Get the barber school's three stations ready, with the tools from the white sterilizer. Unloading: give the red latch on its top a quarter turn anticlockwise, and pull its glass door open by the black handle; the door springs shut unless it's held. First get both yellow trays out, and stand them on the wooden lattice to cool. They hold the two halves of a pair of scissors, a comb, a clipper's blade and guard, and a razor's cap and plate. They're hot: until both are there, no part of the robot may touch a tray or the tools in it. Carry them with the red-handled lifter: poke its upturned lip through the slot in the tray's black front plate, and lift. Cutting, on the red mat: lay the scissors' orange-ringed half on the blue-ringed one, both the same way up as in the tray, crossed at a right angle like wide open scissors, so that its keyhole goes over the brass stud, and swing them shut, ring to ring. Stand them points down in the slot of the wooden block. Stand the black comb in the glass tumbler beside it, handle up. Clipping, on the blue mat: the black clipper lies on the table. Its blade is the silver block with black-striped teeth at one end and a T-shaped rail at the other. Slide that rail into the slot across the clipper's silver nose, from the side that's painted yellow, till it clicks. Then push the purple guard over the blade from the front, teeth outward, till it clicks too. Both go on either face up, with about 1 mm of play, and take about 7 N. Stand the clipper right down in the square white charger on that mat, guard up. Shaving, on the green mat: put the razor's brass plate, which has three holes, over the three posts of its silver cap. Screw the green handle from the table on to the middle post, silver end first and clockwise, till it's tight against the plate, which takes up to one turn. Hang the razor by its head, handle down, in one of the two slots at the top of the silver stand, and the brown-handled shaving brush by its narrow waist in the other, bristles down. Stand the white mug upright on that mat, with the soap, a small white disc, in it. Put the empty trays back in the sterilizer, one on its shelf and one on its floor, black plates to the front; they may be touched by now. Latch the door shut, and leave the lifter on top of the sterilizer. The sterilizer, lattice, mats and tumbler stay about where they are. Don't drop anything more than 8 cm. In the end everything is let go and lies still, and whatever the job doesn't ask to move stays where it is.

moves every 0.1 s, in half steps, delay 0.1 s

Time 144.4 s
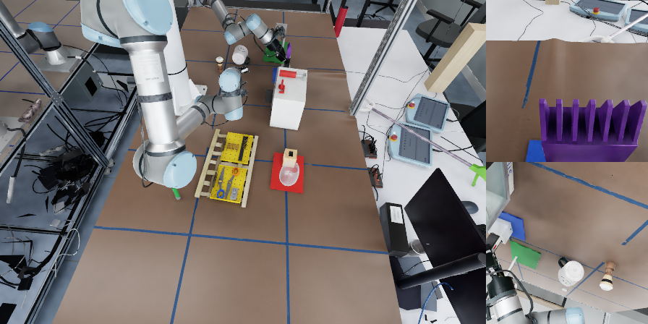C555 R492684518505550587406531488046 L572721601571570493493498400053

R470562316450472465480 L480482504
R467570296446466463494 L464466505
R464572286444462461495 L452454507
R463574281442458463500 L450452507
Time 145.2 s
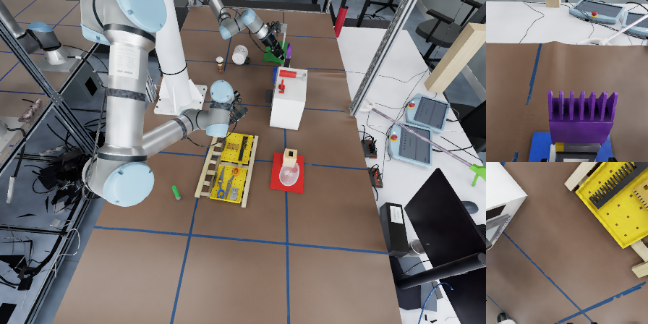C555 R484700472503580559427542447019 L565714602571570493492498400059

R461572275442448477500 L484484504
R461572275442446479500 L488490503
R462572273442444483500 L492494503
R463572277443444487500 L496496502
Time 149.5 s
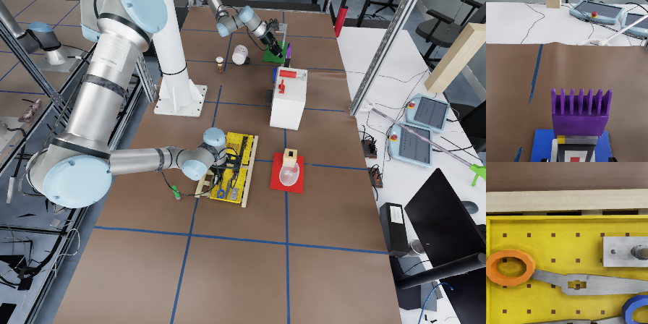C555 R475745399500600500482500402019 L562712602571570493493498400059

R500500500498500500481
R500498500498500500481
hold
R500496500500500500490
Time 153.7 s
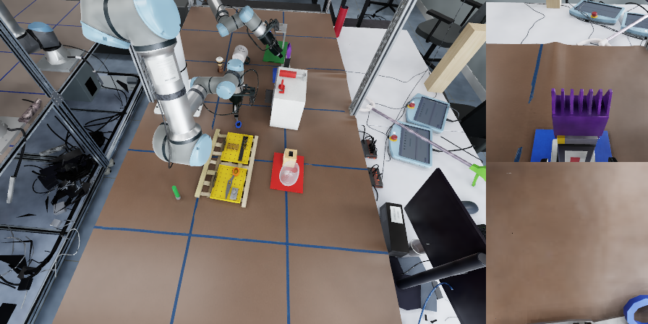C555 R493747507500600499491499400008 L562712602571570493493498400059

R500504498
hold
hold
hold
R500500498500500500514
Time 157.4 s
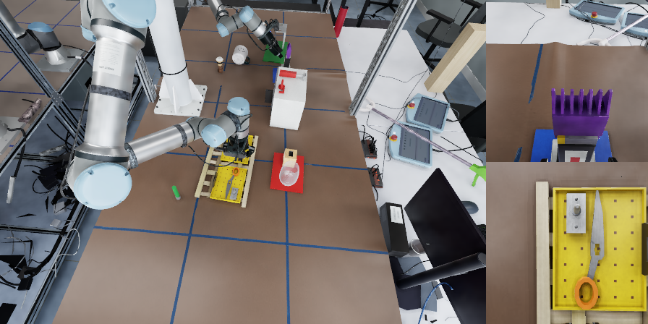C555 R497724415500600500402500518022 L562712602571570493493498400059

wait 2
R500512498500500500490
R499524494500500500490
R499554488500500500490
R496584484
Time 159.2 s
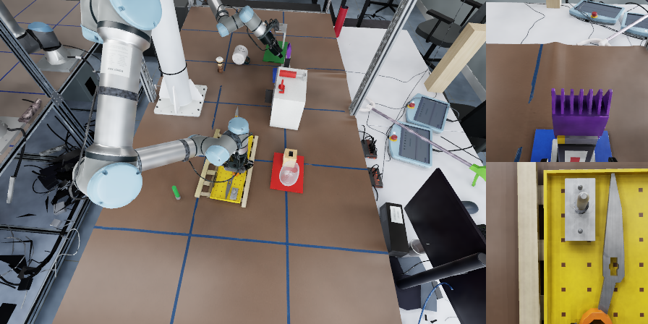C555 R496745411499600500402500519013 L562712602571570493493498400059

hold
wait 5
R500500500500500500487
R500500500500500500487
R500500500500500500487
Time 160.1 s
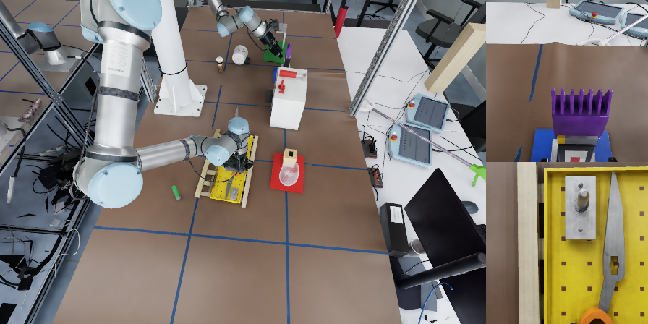C555 R496745412500600500402500518013 L562712602571570493493498400059

hold
R500500500500500500492
R500500500500500500492
R500484500500500500492
R500470500
R503440506499516494492
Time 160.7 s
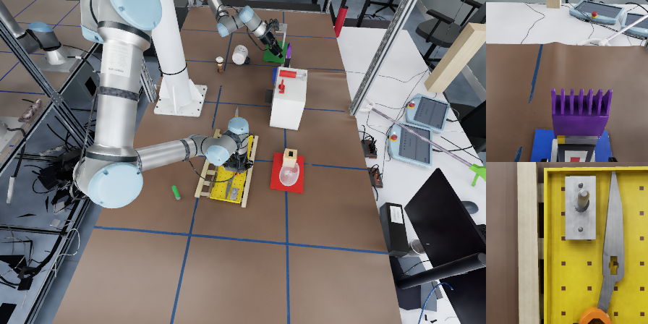C555 R496745412500600500402500518008 L562712602571570493493498400059

R507414509499532488492
R512406519496560476492
R519404526495584466492
R521406534494606458492
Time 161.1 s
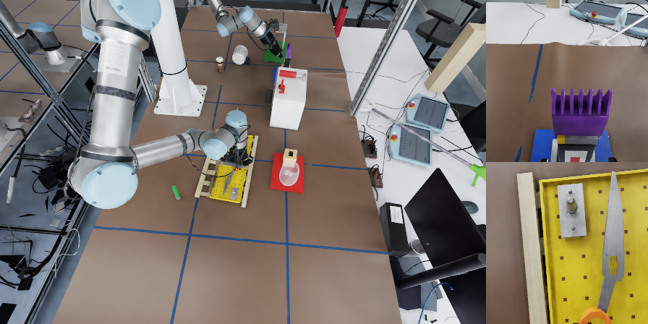C555 R497737413504600499405504530008 L562712602571570493493498400059

R524408540493620452492
R524408542493630448492
R526408544493636446492
R524412546497636446492
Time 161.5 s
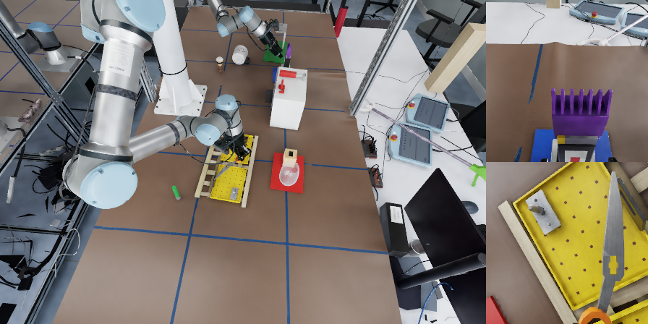C555 R500726418520597489431522569008 L562712602571570493493498400059

R523414550499636444492
R519420554502634442492
R515424557504634439492
R512432561508630437492
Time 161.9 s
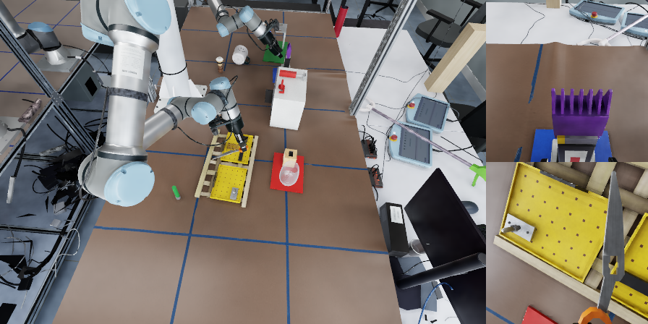C555 R503715425531590471493533594008 L562712602571570493493498400059

R510438563512628437492
R506446568516624432492
R503454572519622430492
R499462576523618427492
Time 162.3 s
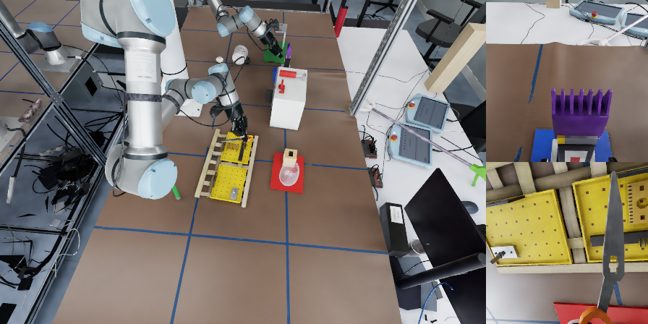C555 R504708433535583457550522584008 L562712602571570493493498400059

R496470581525616425492
R492478587529616427492
R489486591533616427492
R484494602539618426492
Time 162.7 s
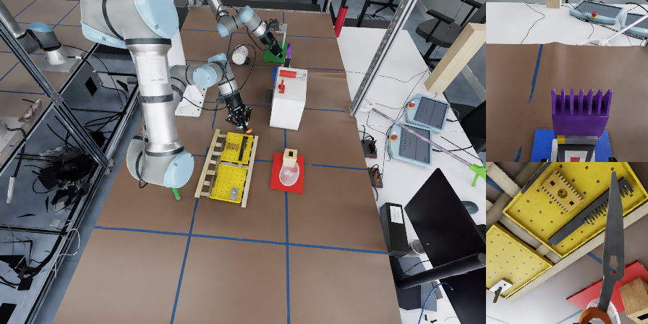C555 R504705441537578449583497555008 L562712602571570493493498400059

R480500608543620428492
R475512621552622429492
R470522631560622430492
R460542646567624439492
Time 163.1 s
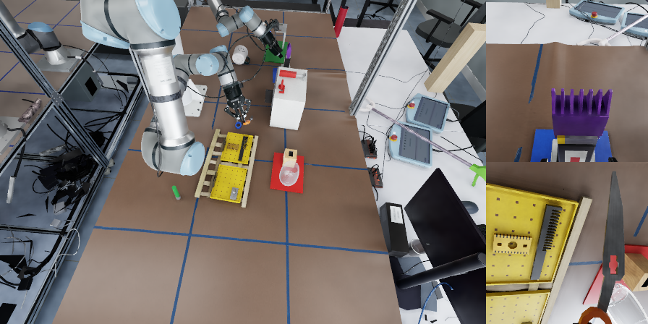C555 R502705454534577445593464506008 L562712602571570493493498400059

R451560657571626445492
R442582668572624459492
R434598675574624471492
R428612678573620483492
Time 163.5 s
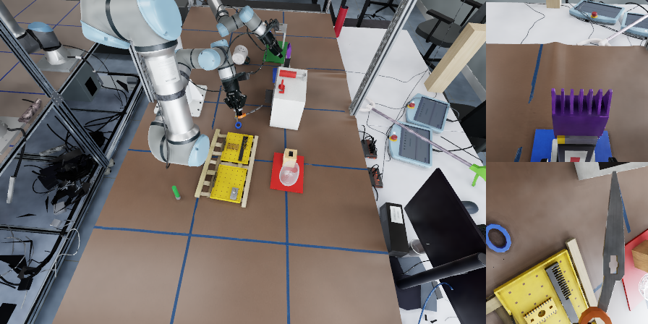C555 R496712473526584453570450449008 L562712602571570493493498400059

R424622678572616493492
R424624672568606500492
R425624666565600506492
R433610643557584509492
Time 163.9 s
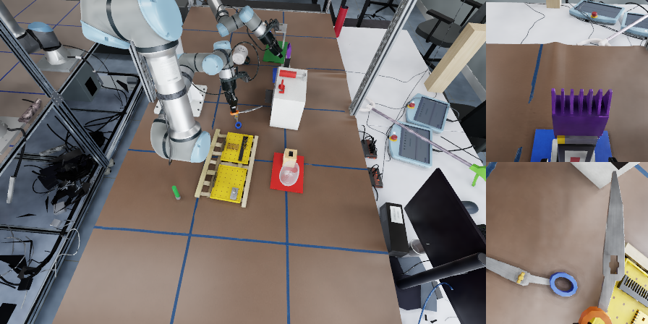C555 R488726494513595472533469411008 L562712602571570493493498400059

R441598622549570509492
R455578593539554508492
R463562572531542507492
R473544551521530506492
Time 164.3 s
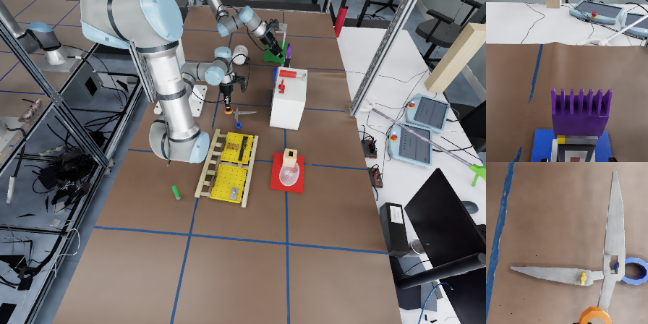C555 R481738510504599491504490401008 L562712602571570493493498400059

R481532536515522505492
R486522523510514503492
R489516515506510503492
R493512509504506502492
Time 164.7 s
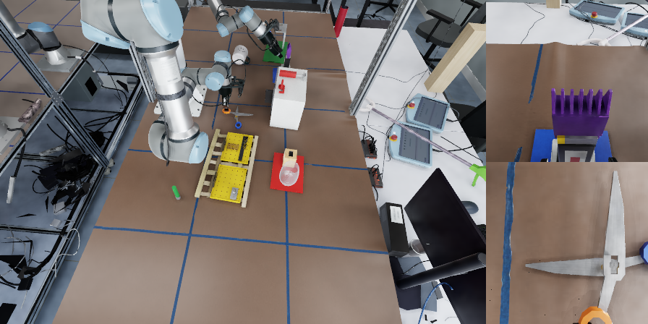C555 R479742515501600498494498400008 L562712602571570493493498400059

R496508504
R498506502
hold
hold
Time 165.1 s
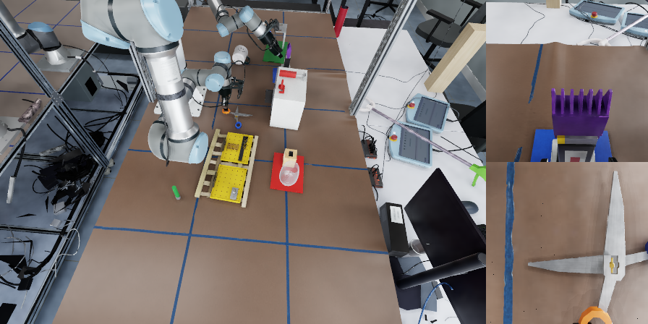C555 R478743516501600499492499400008 L562712602571570493493498400059

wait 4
R498504498
R496508496500498502492
R496510498
R496512498
R498514498
R498514500
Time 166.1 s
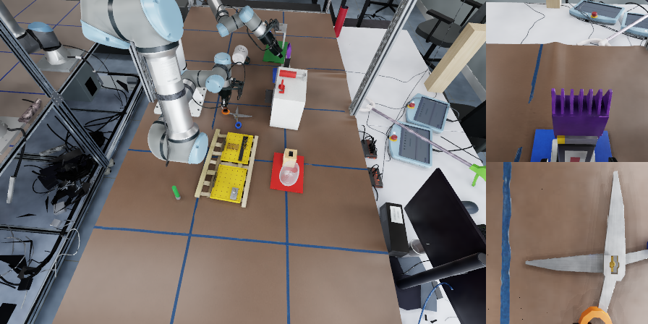C555 R477744516500600499492499400008 L562712602571570493493498400059

R500514500
R500514500
R500512500
R500512500
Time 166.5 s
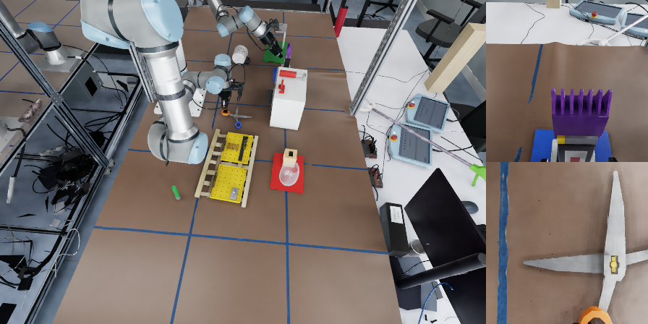C555 R477746516500600499492499400008 L562712602571570493493498400059

R500508500
R500506500
hold
hold
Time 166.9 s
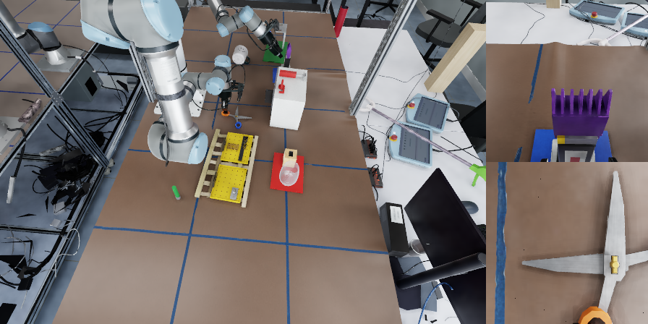C555 R477747516500600499493499400009 L562712602571570493493498400059

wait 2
R499500494498490500492
R495500488498480500492
R492500477498460500492
R487498469500446500492
R486498461500434500492
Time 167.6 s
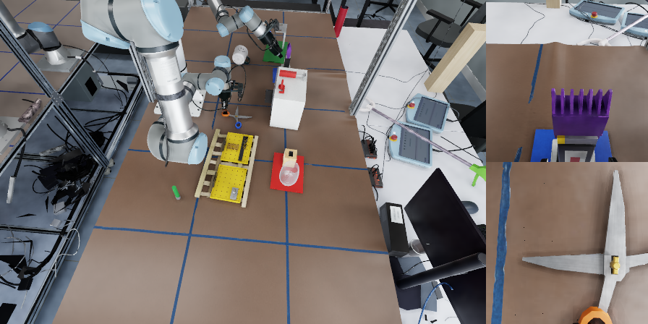C555 R477748514500600499503499400009 L562712602571570493493498400059

R486498457500426500492
R490498455500422500492
R493498452500422500492
R497498452500420500492
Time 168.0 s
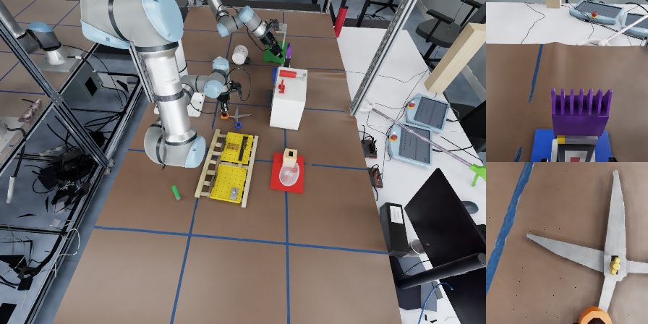C555 R475748509500600499533499406009 L562712602571570493493498400059

R501498452500420500492
R508498453500420500492
R510496453500420500492
R514496454500420502492
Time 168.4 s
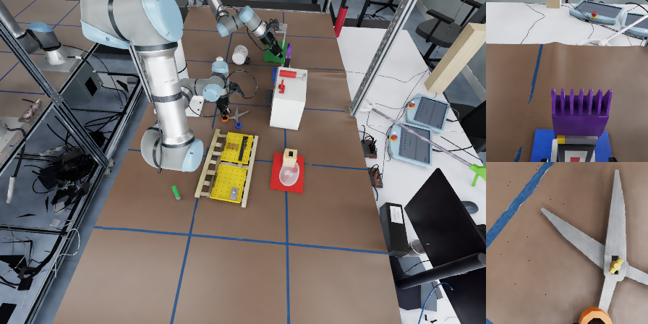C555 R475748504501600499559499419009 L562712602571570493493498400059

R518496454500420502492
R522496458500420502492
R524496460502420500492
R527498463502426500492
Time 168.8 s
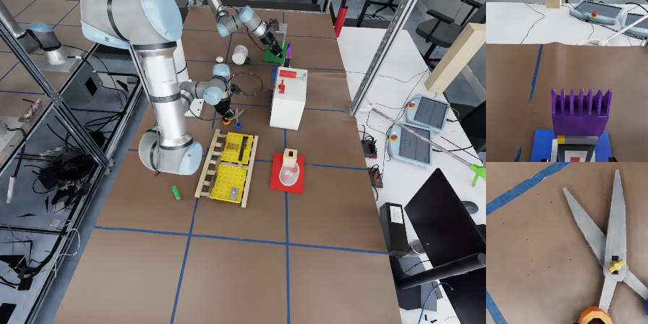C555 R477748498500600499582499443009 L562712602571570493493498400059

R527498467502430500492
R525496471500438500492
R526496475500444500492
R526496479500448500492
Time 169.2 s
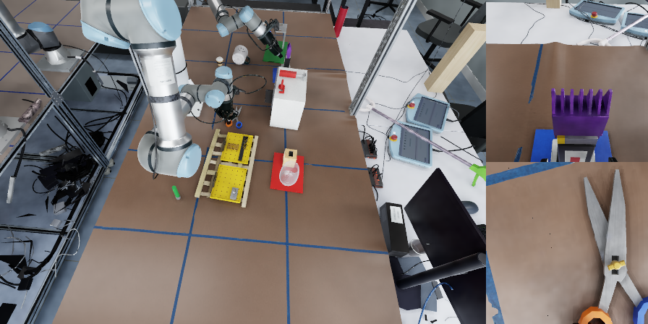C555 R480748494501600499595499470009 L562712602571570493493498400059

R525498484500452500492
R525498486500454500492
R525498486500454500492
R525498488500458500492
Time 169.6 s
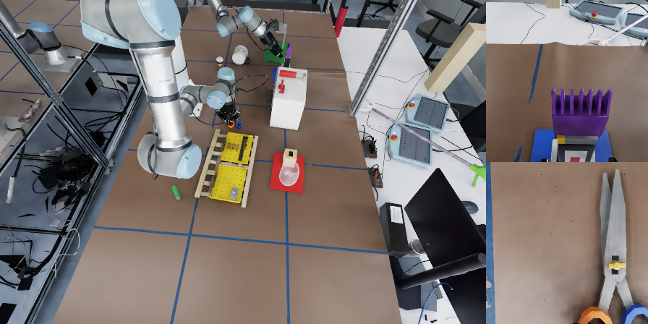C555 R482748492501600499600499490009 L562712602571570493493498400059

R523498490500460500492
R519498492500468500492
R516498495500476500492
R512498497502482500492
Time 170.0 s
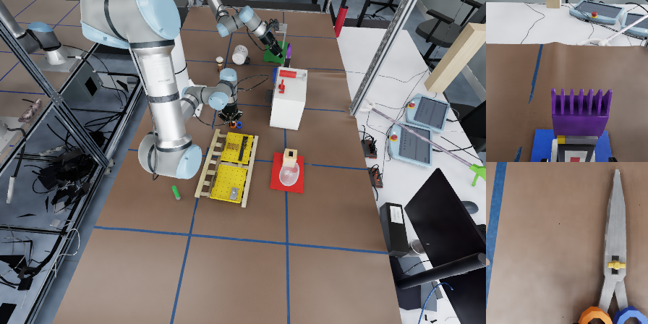C555 R485748490501600499600499507009 L562712602571570493493498400059

R510498497502486500492
R508498499502490500492
R506498499500494500492
R504498500
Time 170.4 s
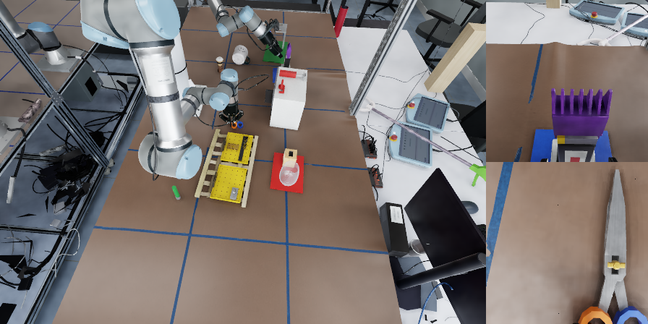C555 R486748490501600500599499513009 L562712602571570493493498400059

R504496500
R502496500
hold
hold
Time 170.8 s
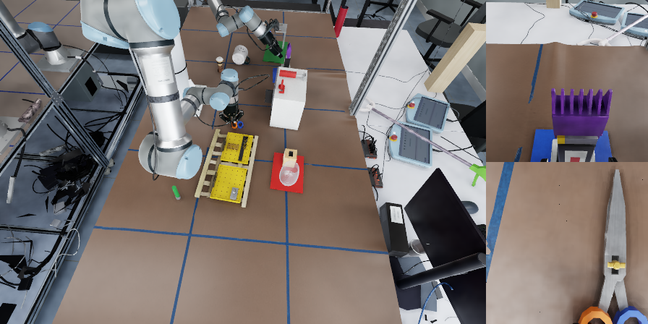C555 R486748490501600499599499514009 L562712602571570493493498400059

hold
hold
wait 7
R500502500500500500514
hold
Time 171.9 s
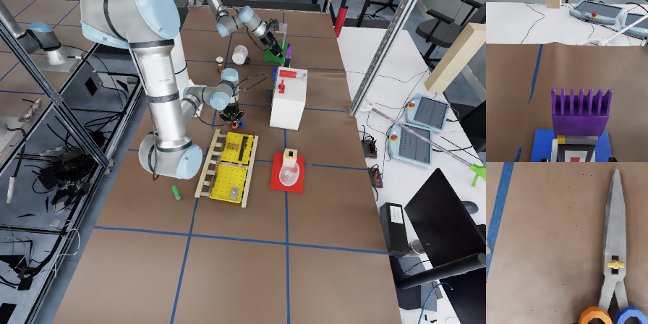C555 R486747490501600500599499514009 L562712602571570493493498400059

hold
hold
R500494500
R500488500500500500490
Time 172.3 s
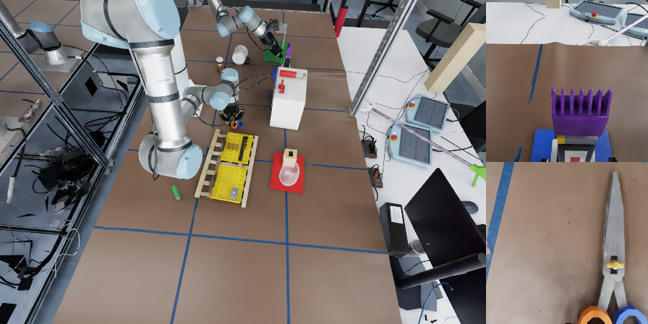C555 R486747490501600500599499514022 L562712602571570493493498400059

R500466500500500500490
R500446500500500500490
R509430491508502501490
R516422482516504502500
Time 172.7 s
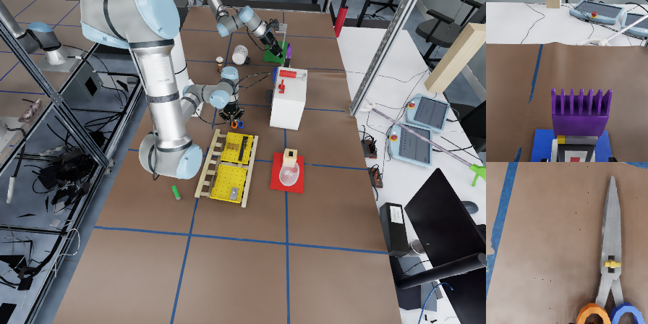C555 R486744490501600500599499514014 L562712602571570493493498400059

R529426471528506503500
R539434464537508505500
R539446466537506505500
R535456467535506505500
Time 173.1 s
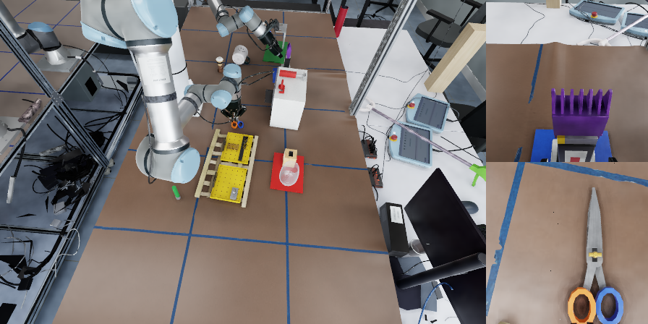C555 R490735487500599512599499512012 L562712602571570493493498400059

R528466473526504504500
R522476478520504504500
R514484483514504503500
R511488487510502503500
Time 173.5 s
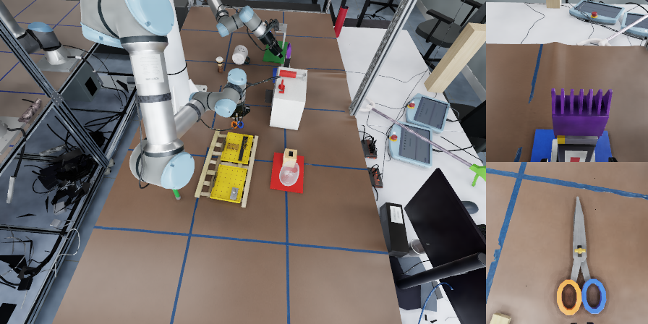C555 R494730484498597523600499510012 L562712602571570493493498400059

R507492491506502501500
R503496494
R502498496
hold
